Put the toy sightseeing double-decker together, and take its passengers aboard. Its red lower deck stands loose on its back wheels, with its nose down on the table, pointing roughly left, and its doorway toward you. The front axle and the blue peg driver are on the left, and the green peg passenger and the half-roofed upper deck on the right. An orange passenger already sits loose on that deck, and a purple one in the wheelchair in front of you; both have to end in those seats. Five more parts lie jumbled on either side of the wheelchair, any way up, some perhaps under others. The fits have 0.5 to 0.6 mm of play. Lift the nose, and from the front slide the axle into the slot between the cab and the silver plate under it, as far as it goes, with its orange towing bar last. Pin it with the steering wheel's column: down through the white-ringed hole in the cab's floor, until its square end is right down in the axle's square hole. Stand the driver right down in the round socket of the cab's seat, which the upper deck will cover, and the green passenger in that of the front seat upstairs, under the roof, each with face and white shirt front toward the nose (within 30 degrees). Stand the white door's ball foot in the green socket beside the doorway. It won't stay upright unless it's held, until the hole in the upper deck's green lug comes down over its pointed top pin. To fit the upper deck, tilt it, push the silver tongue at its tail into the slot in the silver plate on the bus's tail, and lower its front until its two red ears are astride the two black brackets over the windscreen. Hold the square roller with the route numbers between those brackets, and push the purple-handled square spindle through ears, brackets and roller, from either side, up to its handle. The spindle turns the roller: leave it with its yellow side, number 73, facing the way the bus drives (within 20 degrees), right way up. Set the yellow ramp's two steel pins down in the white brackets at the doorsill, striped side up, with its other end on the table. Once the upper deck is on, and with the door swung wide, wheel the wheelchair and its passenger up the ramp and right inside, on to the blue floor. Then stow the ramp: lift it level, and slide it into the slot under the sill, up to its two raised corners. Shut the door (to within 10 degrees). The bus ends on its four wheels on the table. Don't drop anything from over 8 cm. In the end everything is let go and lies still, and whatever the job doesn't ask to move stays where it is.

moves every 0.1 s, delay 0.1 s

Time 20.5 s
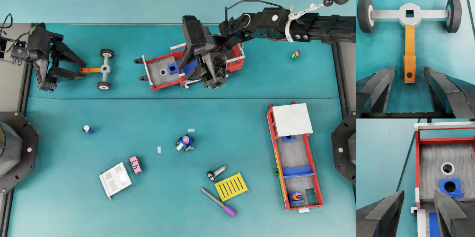C573 R500686333432571481474500596029 L435702345582557498497501400031

hold
hold
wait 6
R500501500500500500471 L500500500500500500469
R500501500499500500471 L500500500500500500469
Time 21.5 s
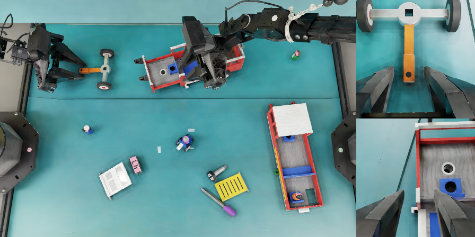C573 R500687333432571481474500596023 L435702345582557498497501400025

R500500499500500500485 L500500500500500500483
L500499500500501500490
L500500500500501500490
L500500500500500500490
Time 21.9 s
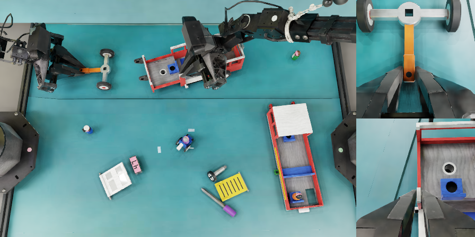C573 R500687333432571481474501596004 L435702345582557497496501400011

hold
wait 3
R504494503501500504497 L502493495498498501490
R507488505501501507497 L503485492498496502490
R505489502501501508497 L511480485499493505490
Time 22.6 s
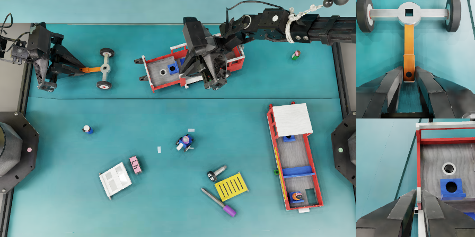C573 R500687332431570481473499596004 L435701345582557498498500400011

R500489501501501509497 L518480480499490508490
R497489502501500507498 L526486475499489509490
R498490503501501504497 L528492475499489508490
R498490503 L525496476499490507490
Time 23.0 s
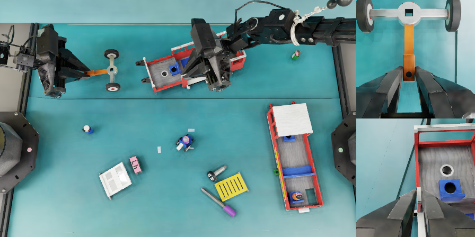C573 R501686332427566481473497596004 L442695338576565506509499400011

R499490504 L521500483500491506490
R499490503 L518502488500492505490
R499490503 L515504491500493504490
R498491503 L512504493500494504490
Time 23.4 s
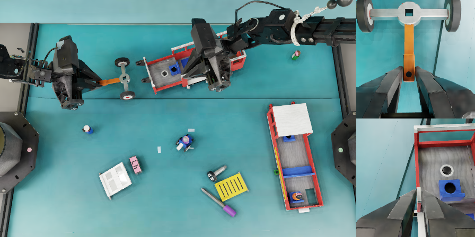C573 R501686332427565482474497596004 L450695332570570513519500402011

R498491503 L506502496500496503490
R498492503 L505501499501497502490
R499495502 L506501503501497501490
R498496501 L508501503
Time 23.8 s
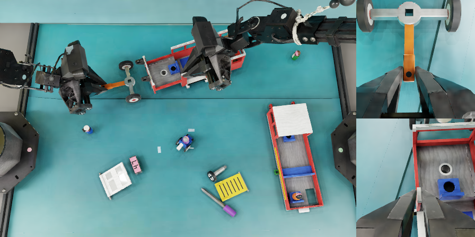C573 R501685332426565482474497596004 L453696330567572517524500403012

R499498501 L509502503500498501490
L509502504
L509502504501498501490
L506500504
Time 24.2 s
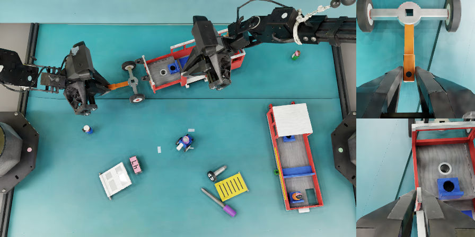C573 R501684333426564482474496596004 L455697330566573518526500403012

L504499503
L503499503
L503499503
L503499503
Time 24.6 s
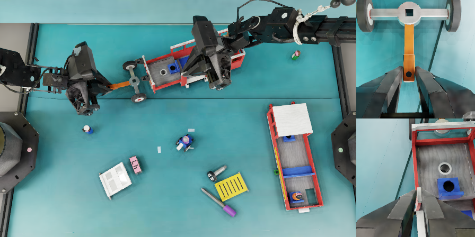C573 R501684333426564482474496596004 L455698331565573519527501404012

L503499503
L502499502
hold
hold
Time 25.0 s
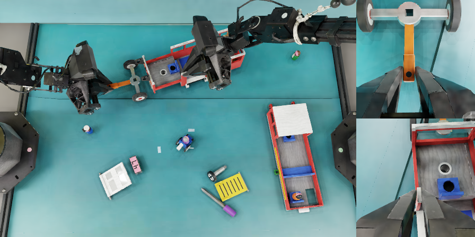C573 R501684333426564482474496596004 L456697331565573519527501404012

hold
R500499500500500501497
R502500500501500503498
R502500499
R504502498
R504504498
